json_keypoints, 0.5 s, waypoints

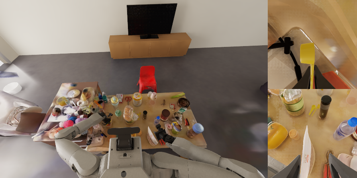R 299 -273 304, 63 33 -71, 46 -89 0, 45. L 520 279 24, -3 -21 -98, -63 -76 19, 6. Camera -50 -58 1395, 64 -1 -77, -3 -100 -2
{"right": {"points": [223.3, -312.5, 388.8, 283.6, -244.3, 304.1, 313.7, -302.3, 304.0]}, "left": {"points": [523.9, 304.1, 140.9, 511.8, 268.6, 26.2, 528.4, 288.5, 21.3]}}

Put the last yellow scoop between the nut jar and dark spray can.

{"right": {"points": [222.4, -310.8, 387.9, 282.1, -242.3, 302.9, 312.6, -300.7, 302.8]}, "left": {"points": [525.3, 307.3, 154.3, 516.0, 274.0, 38.9, 528.5, 289.1, 35.3]}}
